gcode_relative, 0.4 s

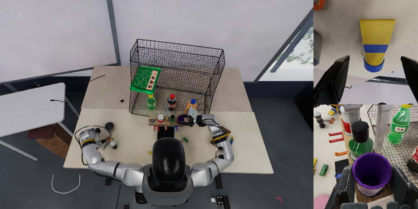R 324 -87 159, 27 85 -45, 95 -30 -1, 39. L 284 433 44, 40 25 -88, -53 85 -1, 64. Camera -150 38 1027, 55 1 -83, 0 -100 -1

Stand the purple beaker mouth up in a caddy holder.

T1 G91 G1 X-0.3 Y0.0 Z-0.7 A0.0 B0.0 C0.0 S0.0
T2 G91 G1 X0.0 Y0.0 Z0.0 A0.0 B0.0 C0.0 S64.7
